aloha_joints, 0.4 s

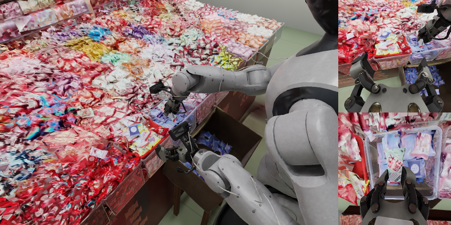R joints -32 -95 37 -67 -68 54 86, 508 46 158, 36 3 -93, -4 -100 -5, 33. L joints 126 -66 -89 -136 72 7 -12, 358 232 242, 95 -17 -26, -18 -98 1, 121. Camera 41 650 882, 44 -58 -69, -79 -61 0
[2.199, -1.150, -1.559, -2.377, 1.256, 0.120, -0.216, 1.00, -0.558, -1.661, 0.643, -1.164, -1.180, 0.941, 1.505, 0.28]

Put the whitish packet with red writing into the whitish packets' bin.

[2.199, -1.150, -1.559, -2.377, 1.256, 0.120, -0.216, 1.00, -0.269, -1.436, 0.378, -1.304, -0.726, 0.997, 1.530, 0.00]
